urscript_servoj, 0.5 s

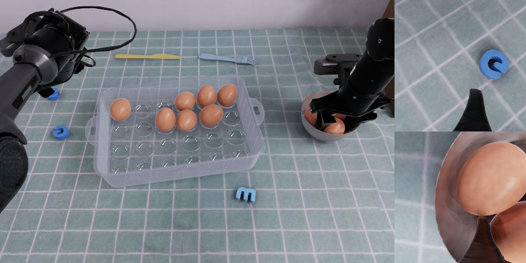R joints 8 122 -98 7 62 -2, 451 -219 35, 9 8 -99, 12 -99 -7, 52. L joints -8 129 -117 39 62 -73, 553 362 72, 38 47 -80, 81 -59 4, 55. Camera 48 48 543, 61 1 -79, 0 -100 -2
servoj([0.1343, 2.1335, -1.7151, 0.1141, 1.0793, -0.0370]) # right
rq_move(122) # right
servoj([-0.1358, 2.2530, -2.0473, 0.6740, 1.0864, -1.2685]) # left
rq_move(115) # left

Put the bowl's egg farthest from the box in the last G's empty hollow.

servoj([0.1376, 2.1419, -1.7168, 0.1171, 1.0788, -0.0306]) # right
rq_move(123) # right
rq_move(116) # left
